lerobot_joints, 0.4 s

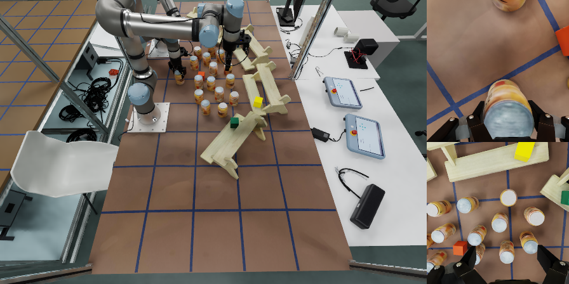R joints 88 -88 92 -91 -85 1, 500 -235 308, -5 9 -99, -5 -99 -9, 88. L joints -140 -96 -130 -44 90 -110, 169 -29 56, -1 1 -100, 87 -50 -1, 65. Camera 428 -1130 1005, -1 49 -87, 100 0 -1
{"right_j1.pos": 87.9, "right_j2.pos": -88.4, "right_j3.pos": 92.1, "right_j4.pos": -91.4, "right_j5.pos": -85.0, "right_j6.pos": 1.0, "right_grip.pos": 100, "left_j1.pos": -139.8, "left_j2.pos": -96.2, "left_j3.pos": -130.3, "left_j4.pos": -43.7, "left_j5.pos": 90.4, "left_j6.pos": -110.1, "left_grip.pos": 74}

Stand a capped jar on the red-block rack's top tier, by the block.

{"right_j1.pos": 87.9, "right_j2.pos": -88.4, "right_j3.pos": 92.1, "right_j4.pos": -91.4, "right_j5.pos": -85.0, "right_j6.pos": 1.0, "right_grip.pos": 100, "left_j1.pos": -134.0, "left_j2.pos": -83.1, "left_j3.pos": -130.2, "left_j4.pos": -56.6, "left_j5.pos": 90.0, "left_j6.pos": -109.1, "left_grip.pos": 28}
